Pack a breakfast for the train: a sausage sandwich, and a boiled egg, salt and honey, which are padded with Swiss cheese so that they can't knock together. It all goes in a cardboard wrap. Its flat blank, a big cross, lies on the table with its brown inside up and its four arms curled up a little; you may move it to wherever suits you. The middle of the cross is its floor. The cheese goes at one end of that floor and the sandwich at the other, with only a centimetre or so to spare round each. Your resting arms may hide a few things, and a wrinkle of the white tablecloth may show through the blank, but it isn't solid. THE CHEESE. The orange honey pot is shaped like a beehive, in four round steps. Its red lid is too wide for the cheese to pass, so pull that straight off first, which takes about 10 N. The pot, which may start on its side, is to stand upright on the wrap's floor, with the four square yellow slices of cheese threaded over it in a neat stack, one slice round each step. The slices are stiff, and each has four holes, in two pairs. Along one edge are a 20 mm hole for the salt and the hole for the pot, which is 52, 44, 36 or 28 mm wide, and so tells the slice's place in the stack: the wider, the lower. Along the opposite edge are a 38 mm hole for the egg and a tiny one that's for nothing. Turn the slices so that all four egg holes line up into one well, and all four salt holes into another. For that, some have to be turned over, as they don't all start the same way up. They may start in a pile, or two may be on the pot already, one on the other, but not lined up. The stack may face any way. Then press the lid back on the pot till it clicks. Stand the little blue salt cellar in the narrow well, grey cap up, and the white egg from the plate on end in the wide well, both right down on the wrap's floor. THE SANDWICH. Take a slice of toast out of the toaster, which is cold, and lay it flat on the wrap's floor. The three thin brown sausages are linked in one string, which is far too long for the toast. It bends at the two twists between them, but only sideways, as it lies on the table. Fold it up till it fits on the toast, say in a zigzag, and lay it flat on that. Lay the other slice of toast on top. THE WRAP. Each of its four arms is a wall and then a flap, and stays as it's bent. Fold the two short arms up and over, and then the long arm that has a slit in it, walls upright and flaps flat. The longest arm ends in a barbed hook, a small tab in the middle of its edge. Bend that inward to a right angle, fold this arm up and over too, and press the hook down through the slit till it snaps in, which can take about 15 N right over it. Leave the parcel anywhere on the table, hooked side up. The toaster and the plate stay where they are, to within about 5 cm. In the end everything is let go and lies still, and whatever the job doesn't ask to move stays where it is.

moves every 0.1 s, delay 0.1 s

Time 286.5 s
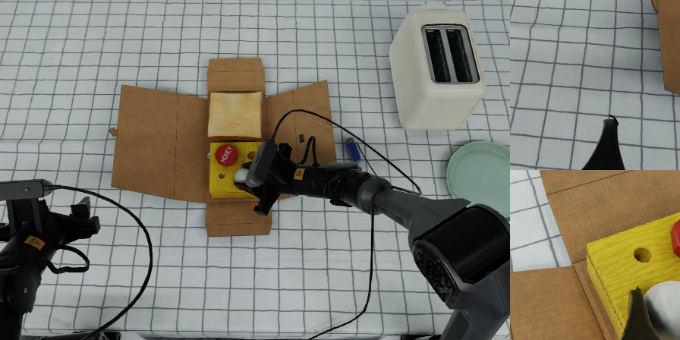C567 R487703332423558527533500594035 L419670307494571571600500509062

R502500499 L500503501
R504500498 L500502501
R504500499 L500502501
R503498500 L500503501
R502497500 L500503501
R501497501 L500502501
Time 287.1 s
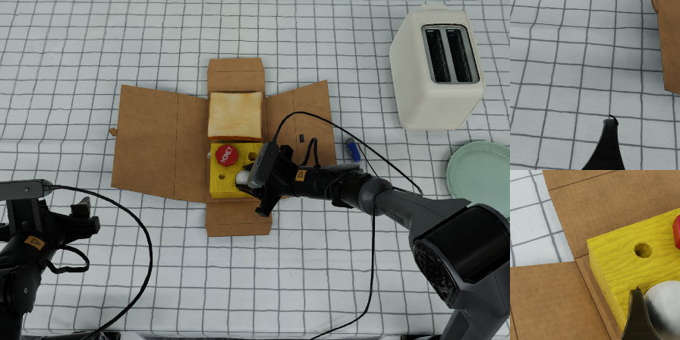C567 R488704332423558527533500594035 L419670307494571571600500509062

R501498501 L501502501
R501498501 L501502501
R501498501 L500503501
R501498501 L500503501
R501497501 L500503501
R501498501 L501502501
R501498501 L501502501
R501498501 L500503501
R501498501 L500503501
R501498501501500500519 L500503501
R501498500501500500519 L501502501
R500498500501500500517 L500502501
L500503501
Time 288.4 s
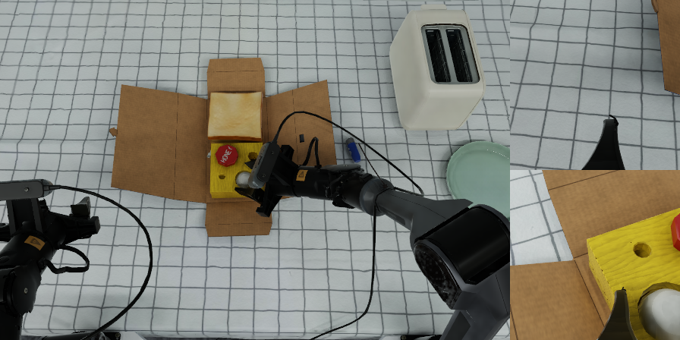C567 R488704332423558527533500594053 L419670307494571571600500509062

L500503501
L501502501
L500502501
R500488500 L500502501
R500476500 L500503501
R503466501502503499500 L501503501
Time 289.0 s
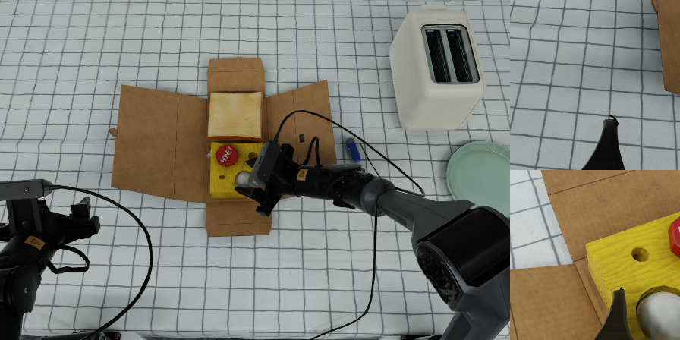C567 R488701332423557527533500594053 L419670307494571571600500509062

R506461503504505497500 L501502501
R527462512511519492500 L500502501
R545465519517532487500 L500503501
R566479525513541480500 L500503501
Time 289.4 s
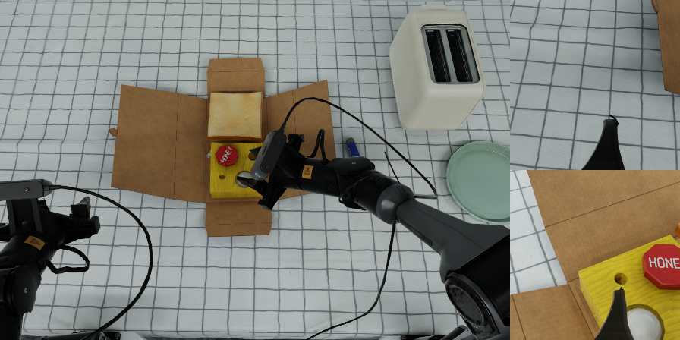C567 R493686334430556544546488588053 L419670307494571571600500509062

R581492528504545476500 L500502501
R587505526490545476500 L500503501
R589512524481543476500 L500503501
R584520521467540482500 L501502501
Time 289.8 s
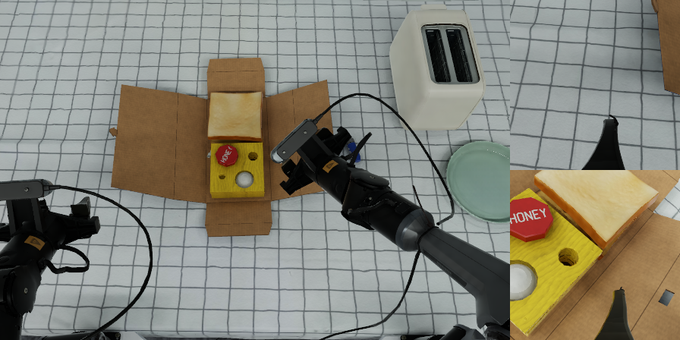C567 R519684343476570567578472557053 L419670307494571571600500509062

R581528518457539487500 L501502501
R566538511450531496500 L500503501
R553544504447524504500 L500503501
R531542500461514507500 L500502501
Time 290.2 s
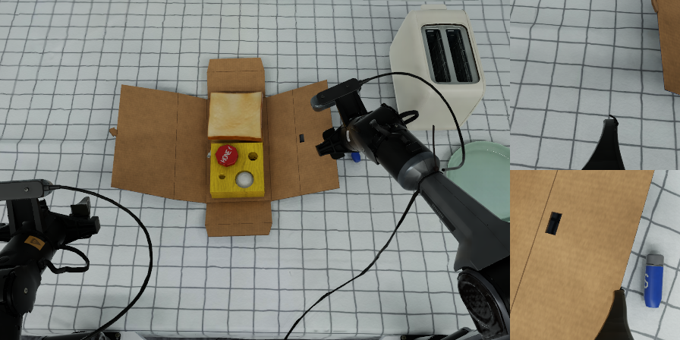C567 R541692350502593536593485534053 L419670307494571571600500509062

R515538497474506507500 L501502501
R504524497487502504500 L500503501
R500512498494500501500 L500503501
R501504499 L500503501
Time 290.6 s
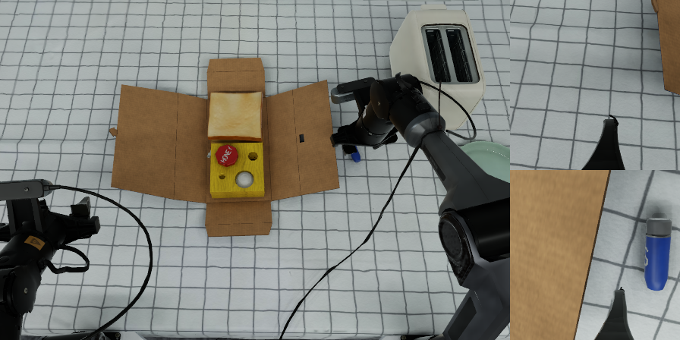C567 R546703349497600509596500528053 L419670307494571571600500509062

R502502500 L501502501
R502502500 L500502501
R502502500 L500503501
R502502499 L500503501
R502503499 L501502501
R502502499 L500502501
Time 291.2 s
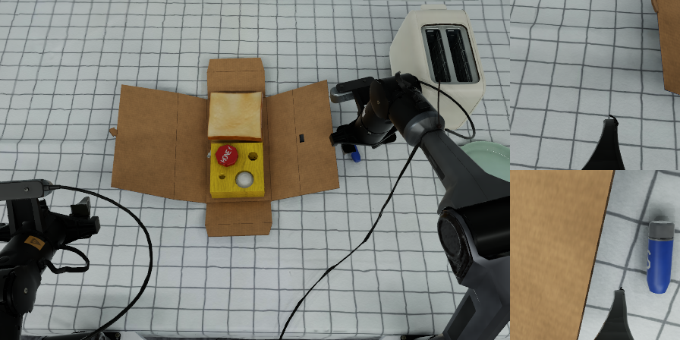C567 R546703350497600509596500528053 L419670307494571571600500509062

R502502499 L500503501
R502502499 L500503501
R502502499 L501503501
R502502499 L500503501
R503514500499500499482 L500502501
R504525502499500500482 L500503501
R504530502499500500491 L501503501
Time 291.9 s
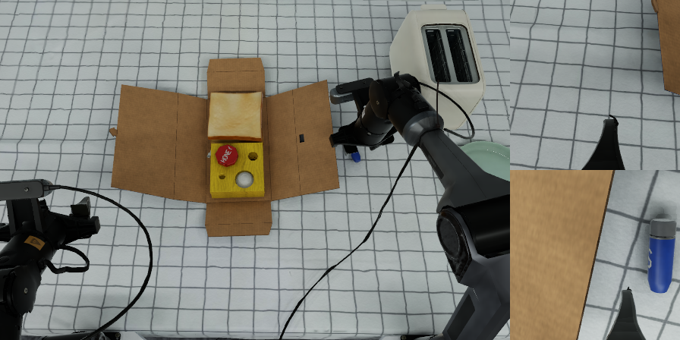C567 R546704349497600508596500528041 L419670307494571571600500509062

R503529503 L500502501
R501524503 L500502501
R500521504 L500503501
R500514503 L501503501
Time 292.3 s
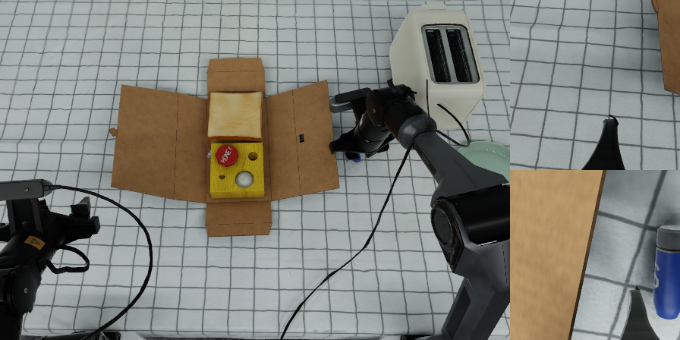C567 R547714350498600507596500528036 L419670307494571571600500509062

R500508502 L501503501
R501504500 L500502501
R501503500 L500502501
R501503500 L500503501
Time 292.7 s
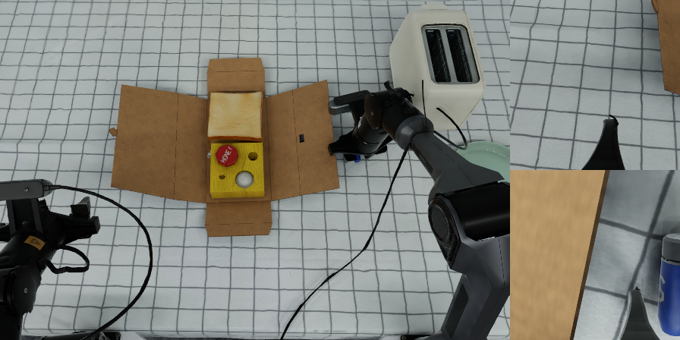C567 R548715350498600507596500528036 L419670307494571571600500509062

R500502500 L500503501
R500502500 L500502501
R500502500 L500502501
R500502500 L501503501
R500502500 L501503501
L500502501
L500502501
L500503501
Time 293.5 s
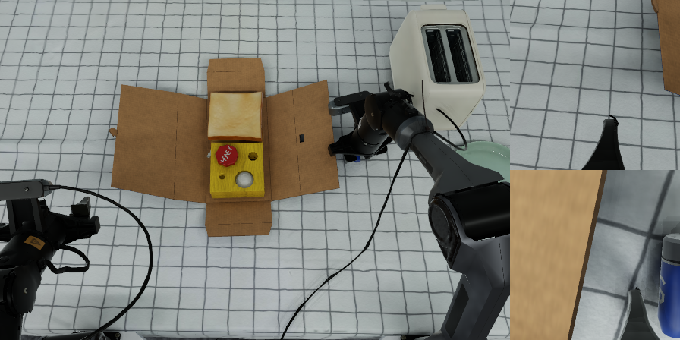C567 R548716350498600507596500528036 L419670307494571571600500509062

L501503501
R500500500500500500464 L500502501
R500500500500500500464 L500502501
R500500500500500500479 L500503501
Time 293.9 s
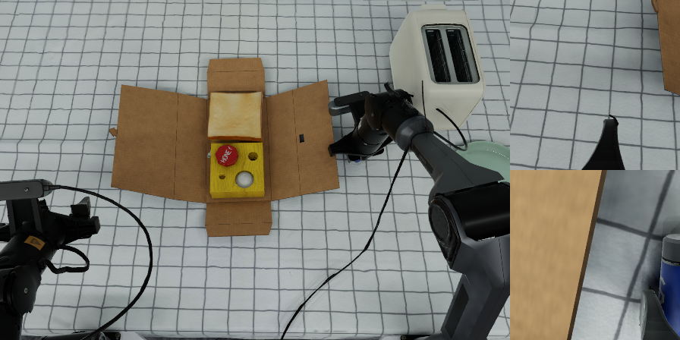C567 R548716350498600507596500528017 L419670307494571571600500509062

R500500500500500500484 L501503501
R500500500500500500484 L500502501
R500500500500500500484 L500502501
R500486500 L500503501
R500473500 L501503501
R500461499 L500502501
R500453499 L500502501
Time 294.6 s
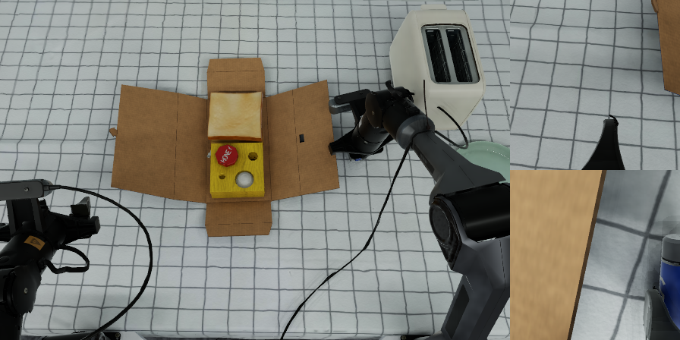C567 R548713350498600508596500528017 L419670307494571571600500509062

R501465499 L500502501
R501479499 L501503501
R500490498 L500503501
R500493499 L500502501
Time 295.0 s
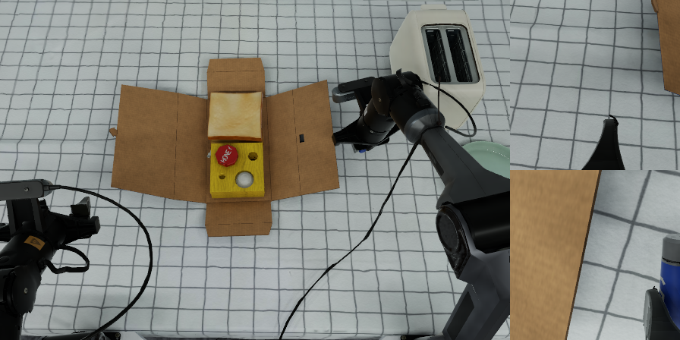C567 R548704350498600507596500528017 L419670307494571571600500509062

R500493500 L500502501
R499493500 L501503501
R499493501 L500503501
R500493501 L500502501
R499493501 L500502501
R500493500 L500503501
R500493500 L500503501
R500494500 L501502501
R500494500 L501503501
R488484499505494500490 L512499508500502493475
R477474497509488501490 L524494515499504487475
R459459494517477502490 L544486527496507476486
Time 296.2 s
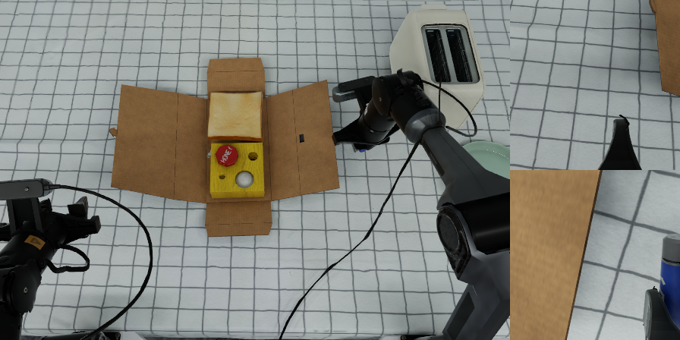C567 R547702350497600509595500530017 L420669308496571571600497508045

R443450493523469503490 L558482534494510468500
R433445492528464503490 L568479539492512462500
R428443492530463503490 L573478541491513460500
R426445491530463503490 L575476541490513458500
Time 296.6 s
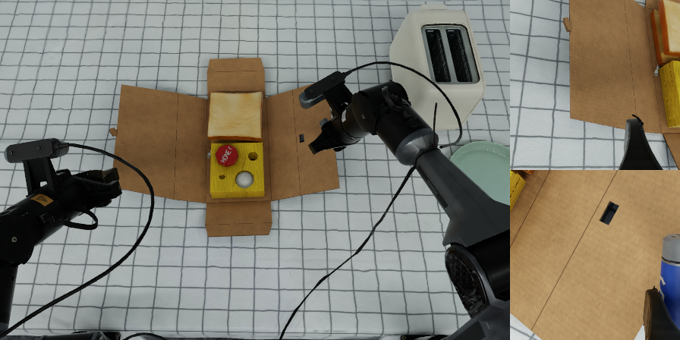C567 R525686347485594532578491562017 L440661321532570564591459499037

R426446491530463503490 L575475540490513458500
R426449490530464502490 L571476538491512459500
R425451490529466502490 L566476535491512461500
R435458492526472502490 L553486528494509472500
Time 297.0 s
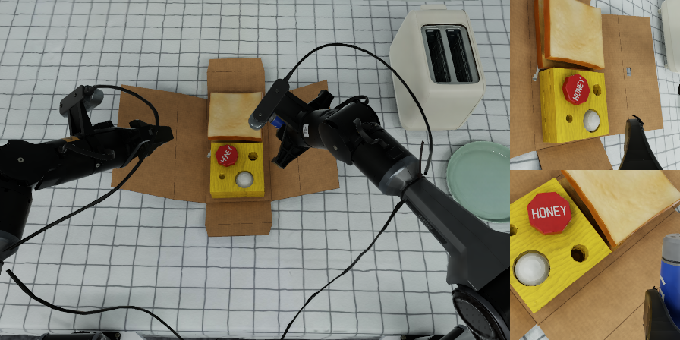C567 R504674344468582547552474581017 L460655333565557551568427495037

R446463494522478503490 L542495522496506482500
R467476498514487502490 L526501512498503491500
R484486501508494501490 L513503506499501496500
R494492502504498500490 L504502504
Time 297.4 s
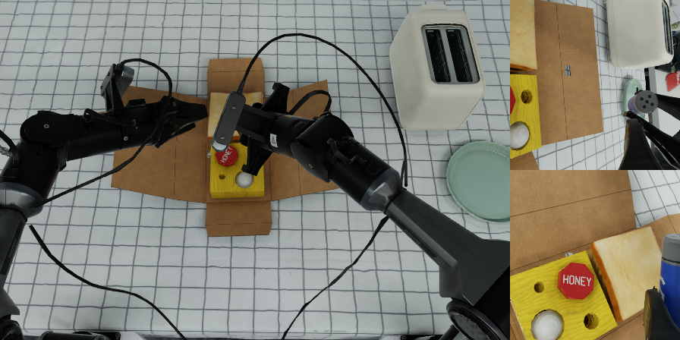C567 R488665342454572553534459585017 L473653339578545544552415495037

R496494502503499500490 L502502503
R497493502 L502503503
R497493502 L502503503
R497493502 L502503502
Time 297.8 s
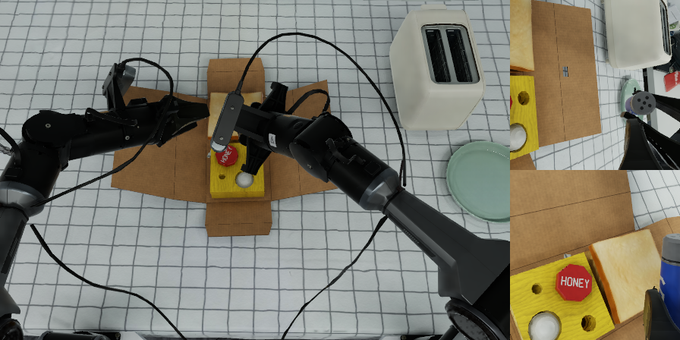C567 R488665342454571553533458585017 L473653339578544544551414495037

R497493502 L502503502
R497493502 L502503502
R497494502 L501503502
R498495501 L501503502
R498495501 L501503502
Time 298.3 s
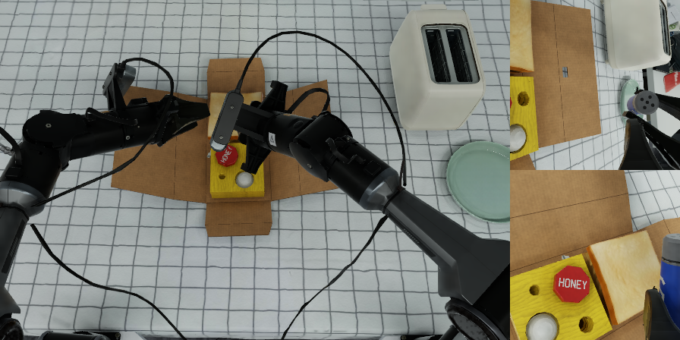C567 R488664342454571554533457584017 L473653339578544544551414494037

R498496501 L501503502
R498496501 L501503501
R498496501 L501502501
R498496501 L501503501
R498496501 L501503501
R498496501 L501502501
R498497500 L501502501
R499498500 L501503501
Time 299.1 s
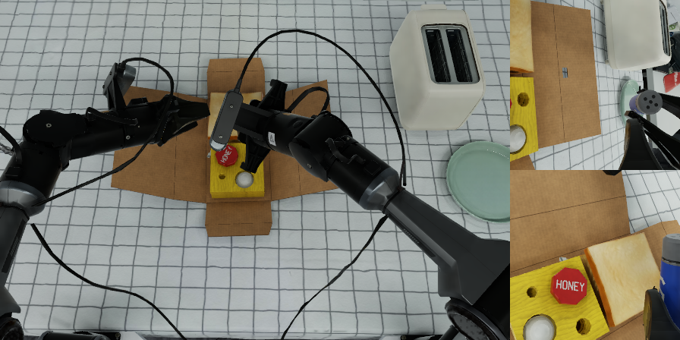C567 R488664343454570554532456584017 L473653339578544544551414495037

L501502501
L501502501
L511507506500498494500
L520513511501496489500
L522515512501496489500
L519515512500496492500
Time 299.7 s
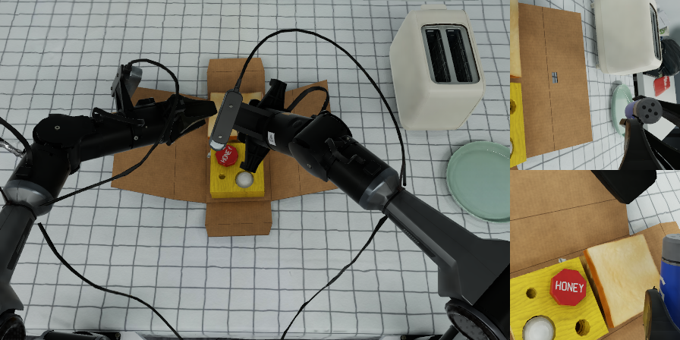C567 R488663343454570554532456584017 L478655342580537547544410494037

L515511510499498496500
L514510508
L509509505
L505505503
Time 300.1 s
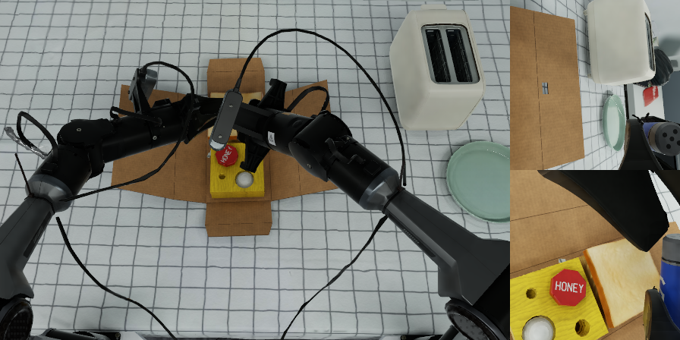C567 R488663343454570554532456584017 L482657344581535548542409495037

L502502502
L502501501
L502501501
L501502501
L501502501
L501502501
L501502501
L501502500
L501502500
hold
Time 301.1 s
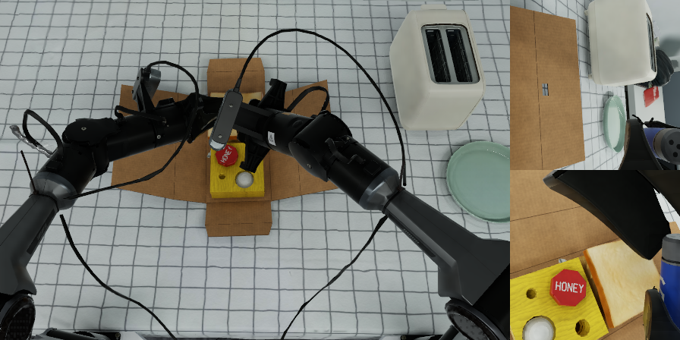C567 R488663343454570554533456584017 L483658345581535548542409496037

hold
L500502500500500500463
L500502500500500500463
L500502500500500500478
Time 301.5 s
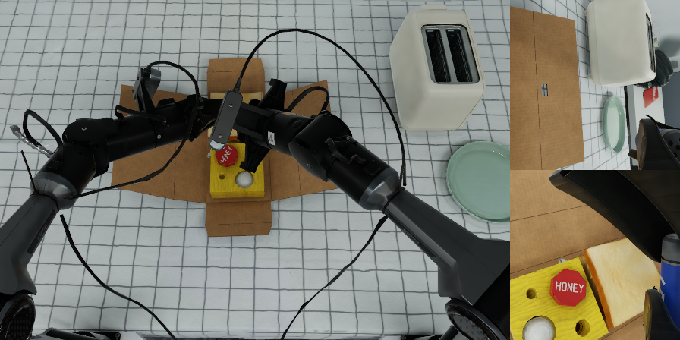C567 R488663343454570555533456584017 L483658345581534548541409496018

L500501499500500500483
L500501499500500500483
L500502499500500500483
hold
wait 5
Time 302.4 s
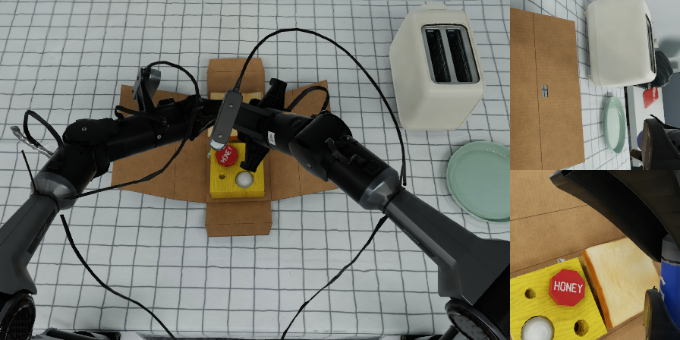C567 R488663343454570555532456584017 L483658345581534549541409495018

hold
hold
R500500499500500501519
R500500499500500501520
R500500500500500500516
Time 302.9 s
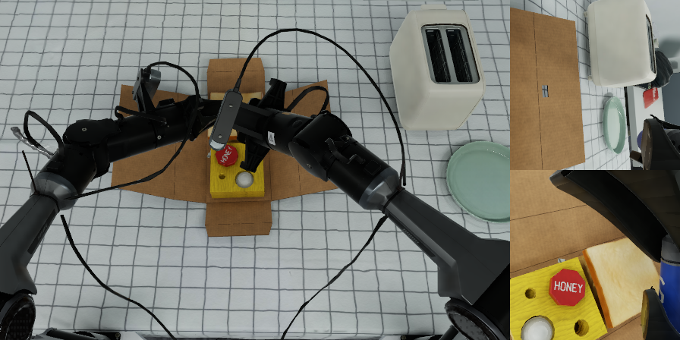C567 R487663343454570555532456584034 L483658345581534548541409496018

hold
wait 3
R507493493
R512486487
R522483481498502500500 L502502500502502503490
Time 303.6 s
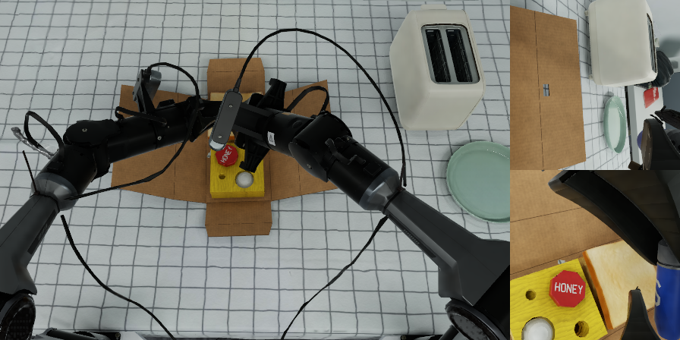C567 R488662342453569555532456584036 L483658345581534548541409496018

R528484478497503500500 L503505501503505506490
R545497476493509501500 L508516502511515518490
R559508475490514503500 L512526503518524529490
R572515474488520505500 L516535501524533538490
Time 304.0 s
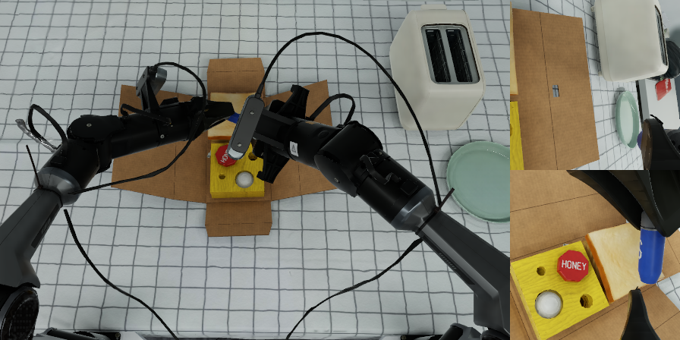C567 R500658334456571555539460583036 L485662346580542543553417483018

R577517474488524506500 L517539500526538542490
R579516473489526508500 L516541500527541543490
R579516473490528509500 L515541500527543542490
R579517472492530510500 L513540501527543541490
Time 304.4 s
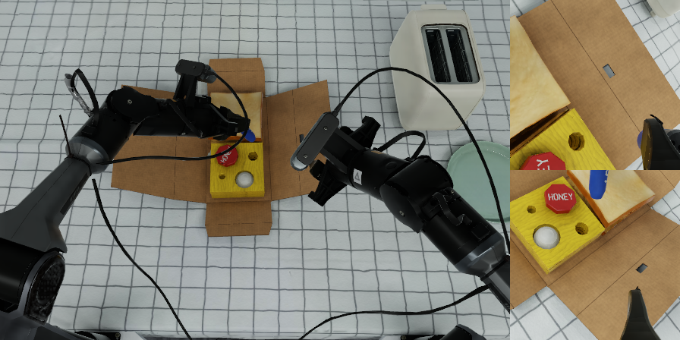C567 R522661327464574557561471574036 L490673346572564527565451442018

R578517472493532511500 L512539502526543540490
R579517472495535512500 L508535503520533531490
R578517471497538512500 L504532503514523522490
R576516471498541512500 L500521502507512512490
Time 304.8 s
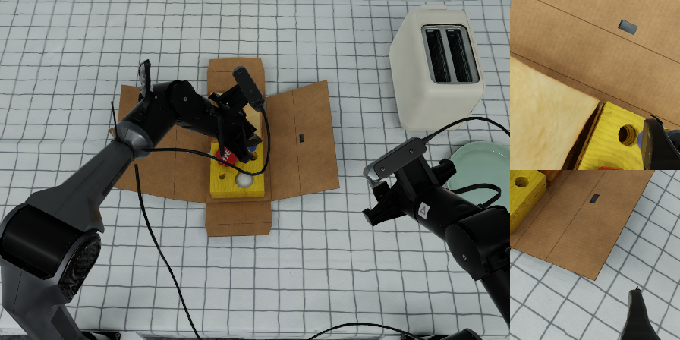C567 R549665318478573564587484548036 L495686345552584517542492409018

R575516472499542512500 L499509504504505505490
R564514477500537510500 L499501505503501502490
R552512480500531507500 L500498505
R528508487500518505500 L500498505
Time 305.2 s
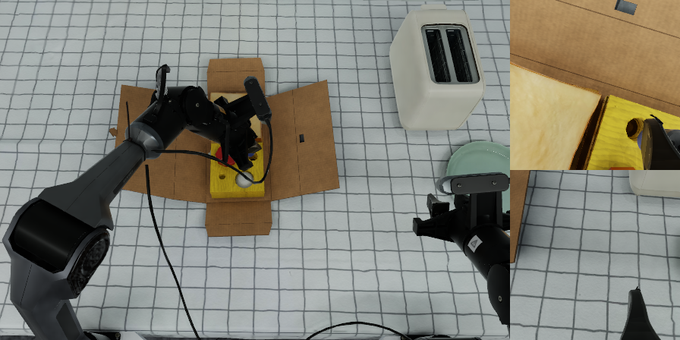C567 R572669310500571571600496504036 L494691345548587515535497406018

R513506493499509503500 L500498505
R504505496499503501500 L500498505
R501504497 L500498504
R500504497 L500499503
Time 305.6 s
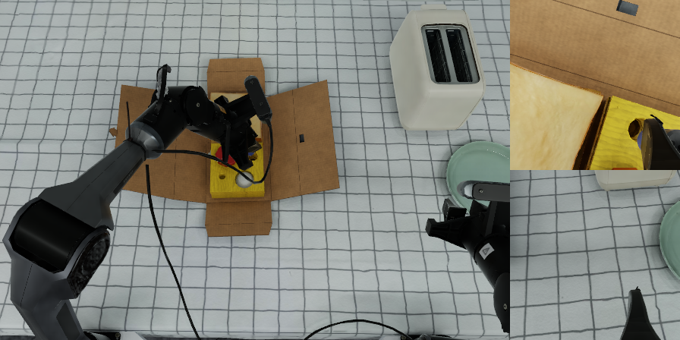C567 R577669308505570571600500493036 L494690345547587516535499406018

R500504498 L500499502
R501504498
R502504498
R502503498
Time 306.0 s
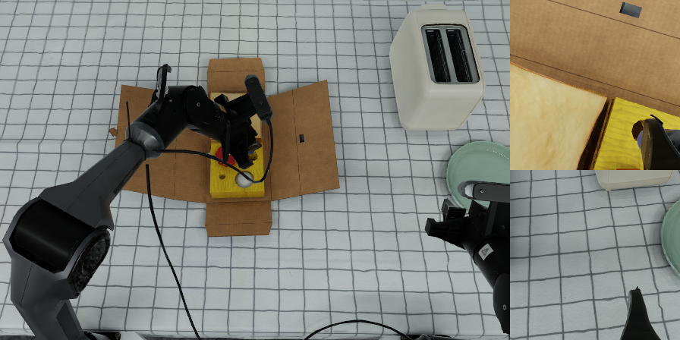C567 R577669308505570571600501492036 L494690346547587517535500406018

R502503498
R501503498
R501503498
R501503498
R502503498 L502506500500500496490
R502503498 L503512500500500492490
R502503498 L502511500500500493490
R501503498 L500507500500500495490
R501503498 L499503500
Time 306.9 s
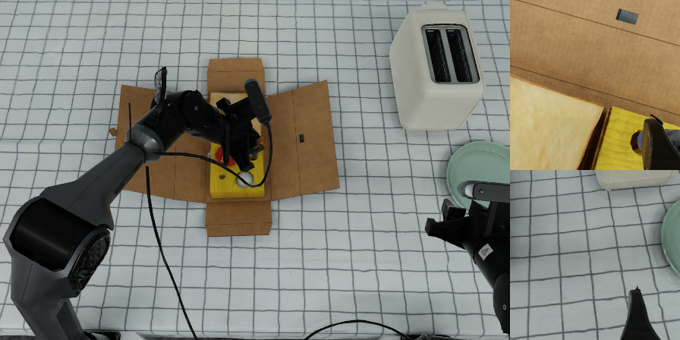C567 R577669308505570571600501492036 L496692346552584517534499406018

R501503498 L498502500
R502503498 L498502499
R502503498 L498501499
R502503498 L497501499
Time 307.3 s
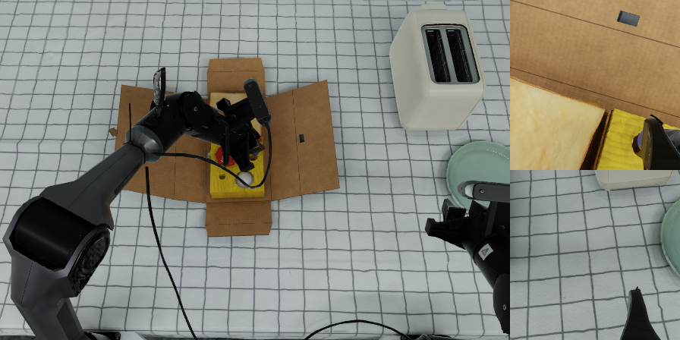C567 R577669308505570571600501492036 L496693346553583518534499406018

R501503498 L498501499
R501503498 L498501499
R501503498 L498501499
R501503498 L498501499
R501503498 L498501499
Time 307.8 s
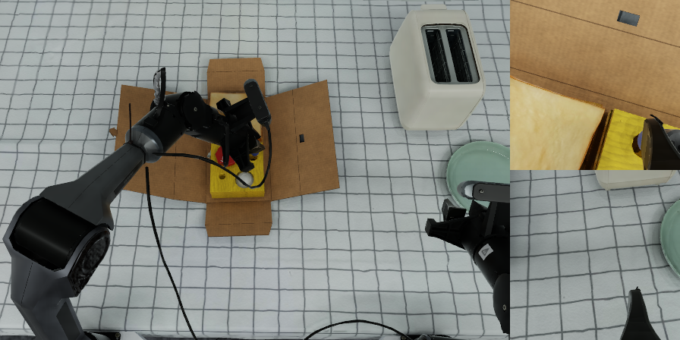C567 R577670308505570571600500492036 L496693346553583518534499406018

R501503498 L498501500
R501503498 L498500500
R501503498
R501503498
